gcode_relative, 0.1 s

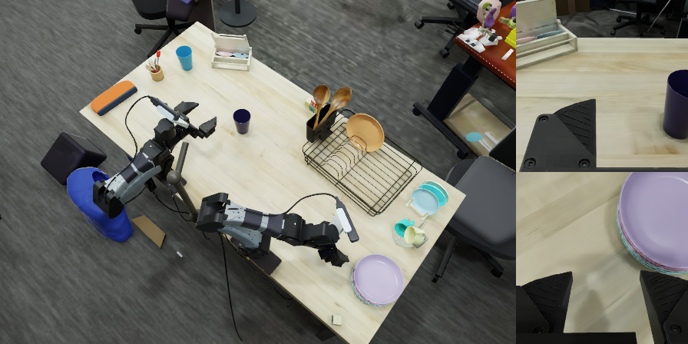R 181 -485 132, 52 -51 -69, -56 -81 18, 65. L 264 248 168, 100 1 -7, 1 -100 0, 93. Camera -293 -510 1416, 35 30 -89, 65 -76 0

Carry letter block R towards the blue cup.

T1 G91 G1 X-19.0 Y-16.3 Z-4.3 A2.2 B1.5 C-2.6 S63.8
